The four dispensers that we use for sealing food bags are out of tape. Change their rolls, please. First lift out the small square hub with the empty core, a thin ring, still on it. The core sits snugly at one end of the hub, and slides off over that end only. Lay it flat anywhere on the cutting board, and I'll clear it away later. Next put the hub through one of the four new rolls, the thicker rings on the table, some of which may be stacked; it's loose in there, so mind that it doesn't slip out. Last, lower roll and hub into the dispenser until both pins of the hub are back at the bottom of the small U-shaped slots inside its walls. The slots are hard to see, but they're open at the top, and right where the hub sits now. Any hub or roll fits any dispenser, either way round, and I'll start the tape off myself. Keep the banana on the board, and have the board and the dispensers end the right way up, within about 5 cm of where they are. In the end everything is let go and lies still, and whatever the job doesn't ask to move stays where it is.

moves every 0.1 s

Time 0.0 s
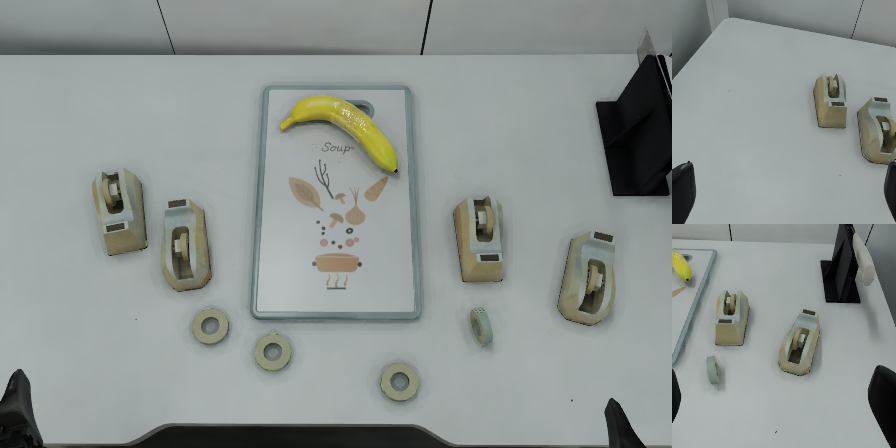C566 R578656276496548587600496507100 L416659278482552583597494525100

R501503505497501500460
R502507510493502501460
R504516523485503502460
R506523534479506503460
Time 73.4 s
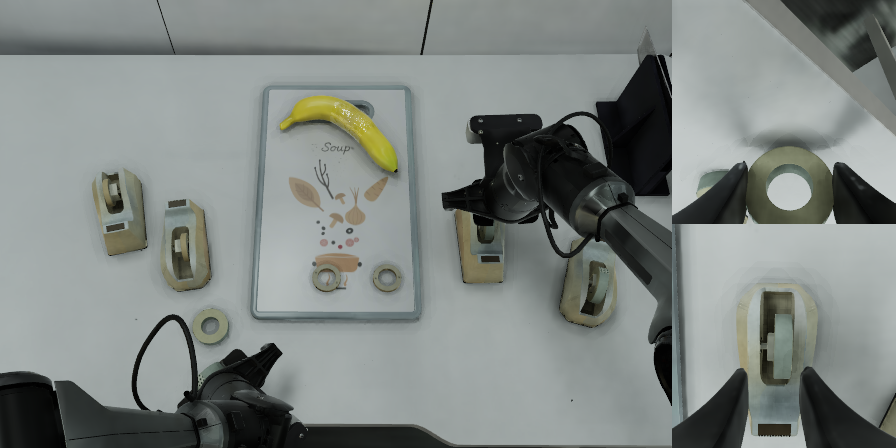C566 R553698342499598520600499508026 L463714291465585539429503430043

L498506500
L498503500
L499503500
L499503500
L499502500
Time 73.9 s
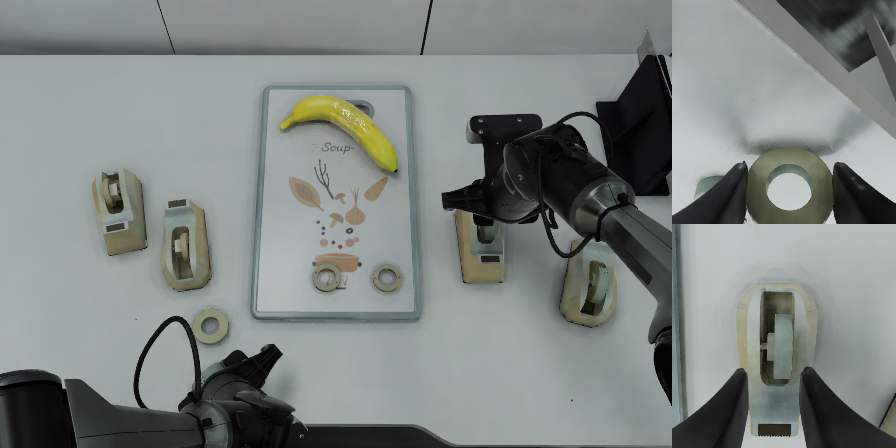C566 R553698342499598520600499508026 L463715291464585539429503430043

L499502500
L499502500
L499502500
L499502500
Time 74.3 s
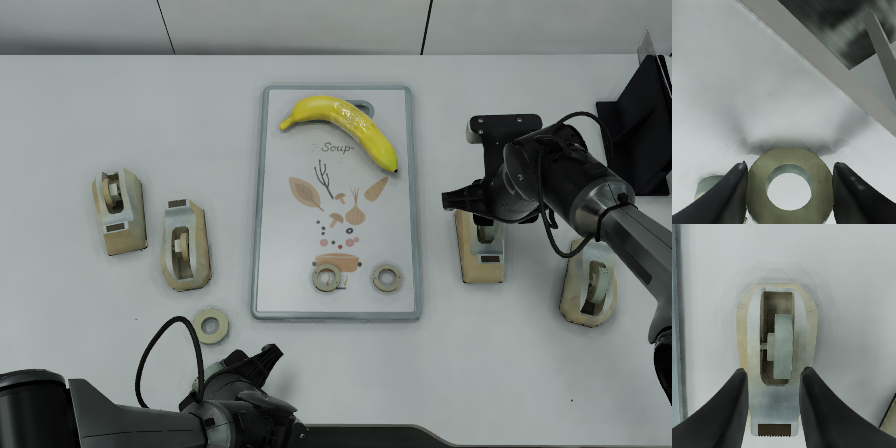C566 R553698342499598520600499508026 L463715291464584539429502430043

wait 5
L499501499500500500522
L499501499500500500522
L499502499500500500519
hold
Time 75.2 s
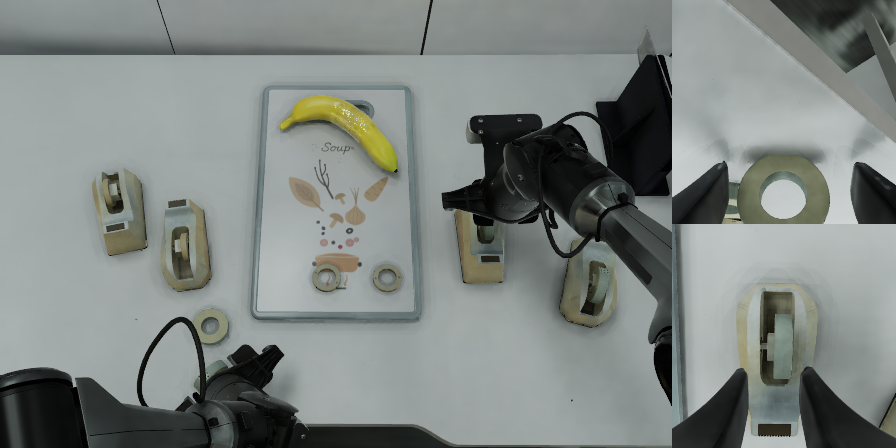C566 R553698342499598520600499508026 L463716291464585539429502430064

L498498500
L498498500
L499498500
L501492498
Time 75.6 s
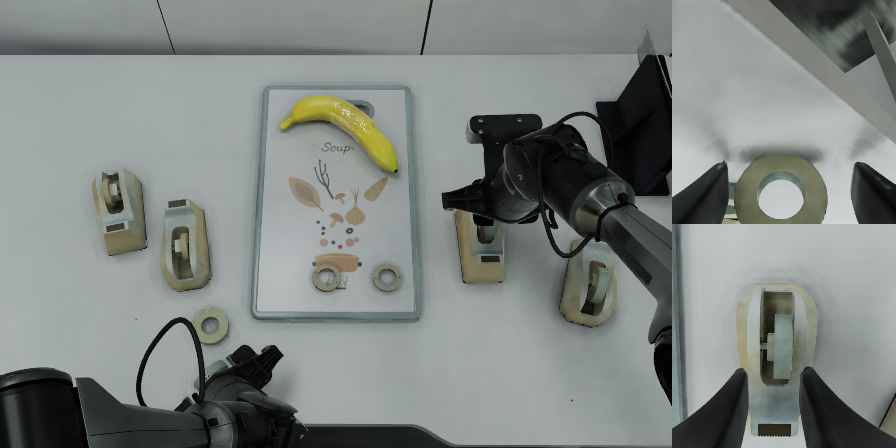C566 R553698342499598520600499508026 L463716291464585539429502430064

L503485497
L506473494
L509463492500499499500
L510467499501487495500
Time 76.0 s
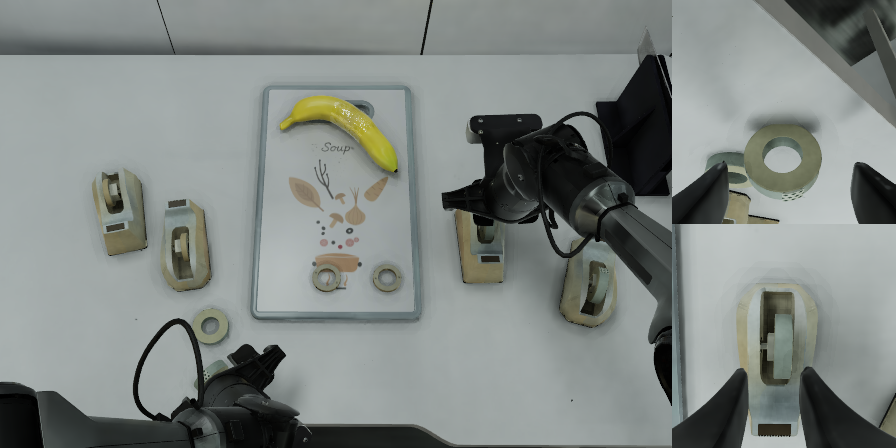C566 R553698342499598520600499508026 L464708290464584540429503429064

L508475507502477491500
L506485514503466487500
L504490519505460485500
L503493520505457485500
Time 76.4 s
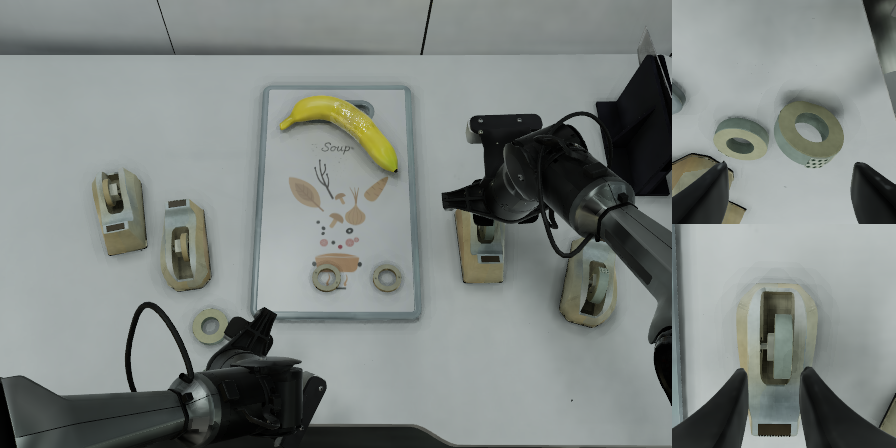C566 R553698342499598520600499508026 L466703295463588531459514410064

L503494520505456485500
L501495521504455485460
L500496521504455486460
L496497524504455486469
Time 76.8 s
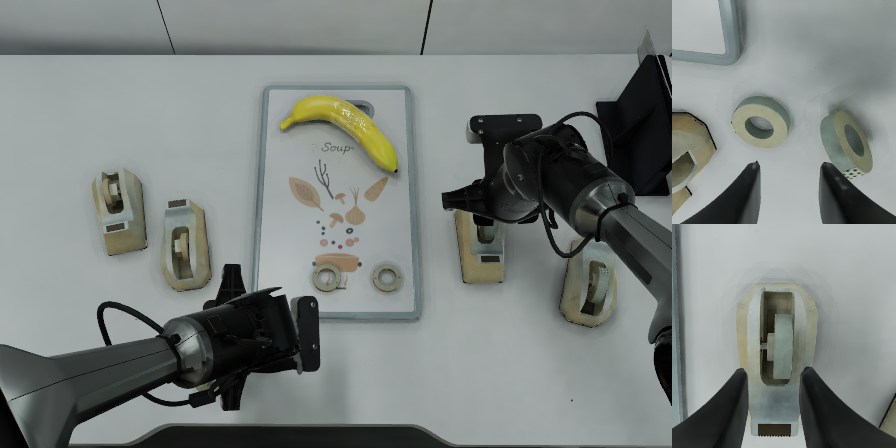C566 R553698342499598520600499508026 L466702302466592518509523403026

L494498526504455487489
L491498529504455487500
L491499532505455487500
L490498534505455487500
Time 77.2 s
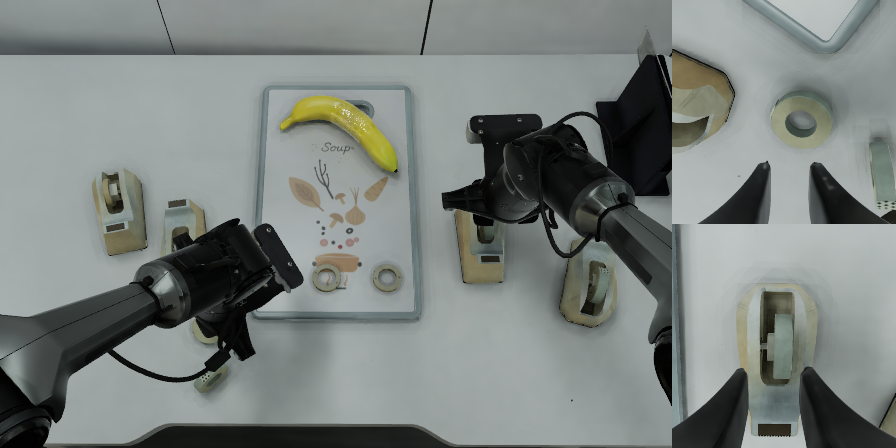C566 R553698342499598520600499508026 L461701311471596507557523421019

L491498536505455487500
L491497537506456487500
L491496537506456486500
L490494536505455486500
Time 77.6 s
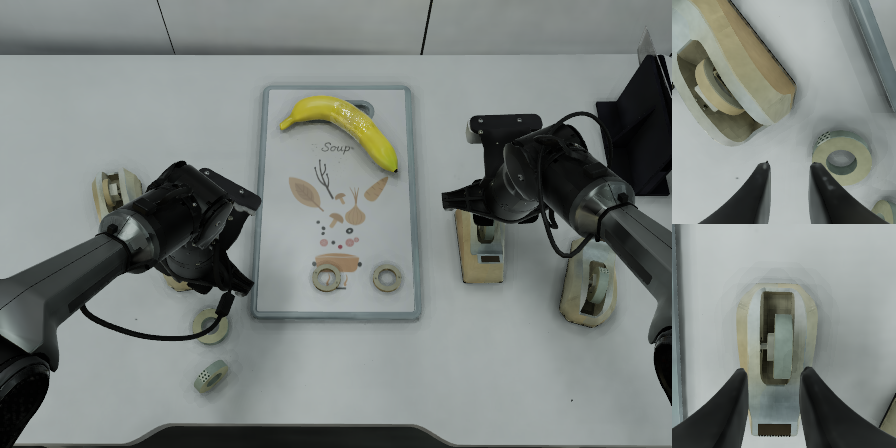C566 R553698342499598520600499508026 L456701322481598500590517459019

L490493536505455486500
L491491533504459487500
L491491529504464489500
L494492522503473491500
